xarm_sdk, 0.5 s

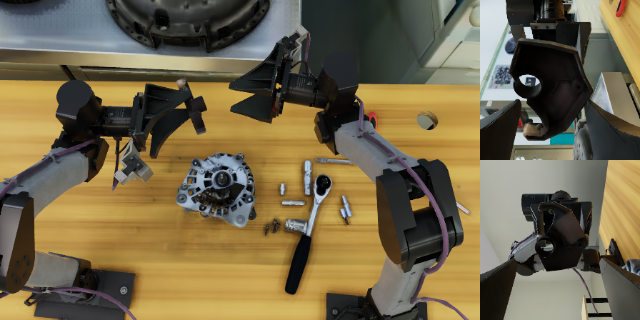R 369 17 232, 11 99 -2, -2 -1 -100, 87. L 337 112 229, 6 -100 0, -3 0 -100, 67. Camera 1 -24 956, 32 3 -95, 10 -100 0
right.set_servo_cartesian([369.4, 16.8, 232.4, -90.9, 1.3, -6.2])
right.set_gripper_position(850)
left.set_servo_cartesian([337.4, 111.6, 228.8, -90.2, -1.7, -176.7])
left.set_gripper_position(651)

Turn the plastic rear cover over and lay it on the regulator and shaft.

right.set_servo_cartesian([367.0, 19.2, 233.8, -90.6, 1.0, -5.3])
left.set_servo_cartesian([340.7, 108.6, 236.9, -90.0, -1.4, -176.9])
left.set_gripper_position(258)
